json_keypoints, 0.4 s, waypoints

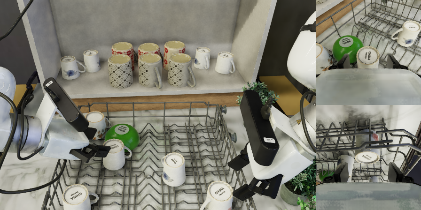R -261 -159 124, 9 57 -82, -99 17 1, 70. L -106 147 109, 41 -71 -58, -87 -50 0, 71. Camera -619 48 601, 80 -8 -59, -9 -100 1
{"right": {"points": [-272.2, -227.5, 222.2, -216.6, -167.1, 123.8, -305.4, -151.8, 124.2]}, "left": {"points": [-155.0, 232.2, 178.1, -145.4, 124.6, 108.8, -66.7, 169.9, 108.9]}}

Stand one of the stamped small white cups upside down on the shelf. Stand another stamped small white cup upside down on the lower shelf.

{"right": {"points": [-266.5, -198.9, 169.6, -209.6, -138.6, 71.8, -298.8, -122.5, 71.7]}, "left": {"points": [-134.7, 198.0, 137.6, -125.2, 90.4, 68.3, -46.3, 135.8, 68.4]}}
